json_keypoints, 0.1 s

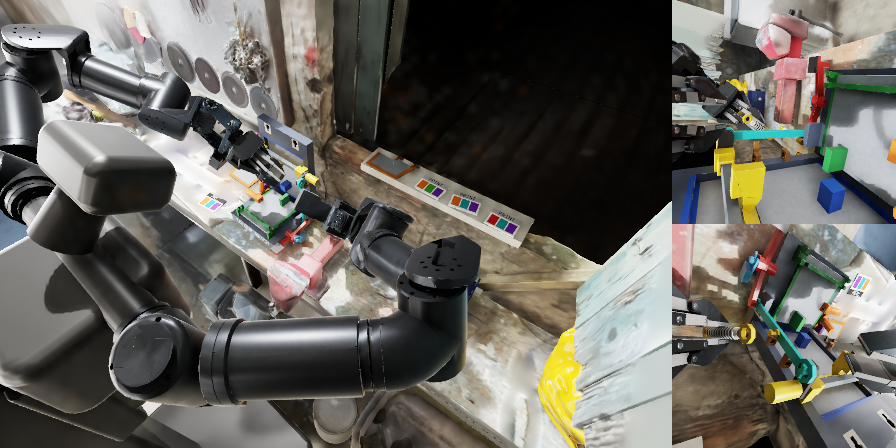R 470 -45 118, 36 71 -60, 81 8 59, 12. L 415 76 212, 19 -82 -54, 97 24 -1, 20. Camera 12 -461 824, 48 41 -77, 65 -76 0
{"right": {"points": [426.3, -130.0, 190.5, 457.2, -45.9, 109.1, 482.7, -43.3, 127.7]}, "left": {"points": [392.3, 175.0, 276.3, 435.0, 81.2, 211.7, 395.9, 71.7, 212.2]}}

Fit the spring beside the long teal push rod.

{"right": {"points": [433.9, -99.6, 157.5, 469.4, -7.6, 88.3, 486.0, -7.8, 99.4]}, "left": {"points": [392.3, 174.8, 276.6, 435.1, 81.1, 211.9, 395.7, 71.5, 212.4]}}
